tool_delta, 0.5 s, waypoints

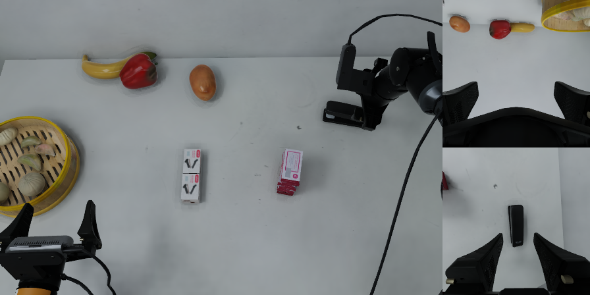R 271 737 447, -9 96 27, 25 -24 94, 57. L -293 634 188, -2 20 98, -100 3 -2, 100. Camera 830, -3 90 43, 100 3 0

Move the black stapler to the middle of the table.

R493513508518516499499 L500500500500500500500
